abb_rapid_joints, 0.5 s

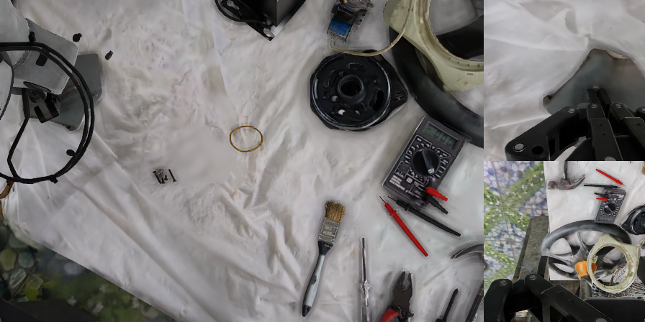R joints -2 -62 -8 -161 -4 126 -8, 345 -333 386, 44 0 -90, -1 100 0, 88. L joints -6 7 13 -161 -8 167 50, 363 335 25, -2 -1 -100, 60 80 -2, 6. Camera 250 -46 886, 18 9 -98, 46 -89 0
T_ROB_R: MoveAbsJ [-2.5,-62.1,-8.1,-161.2,-4.0,125.6,-7.5], vmax, fine, tool0;
T_ROB_R: g_MoveTo 88.4;
T_ROB_L: MoveAbsJ [-6.4,7.0,12.9,-160.6,-8.2,166.8,50.0], vmax, fine, tool0;
T_ROB_L: g_MoveTo 5.8;

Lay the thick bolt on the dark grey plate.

T_ROB_L: MoveAbsJ [-6.4,7.0,12.9,-161.1,-8.1,168.4,50.1], vmax, fine, tool0;
T_ROB_L: g_MoveTo 0.3;
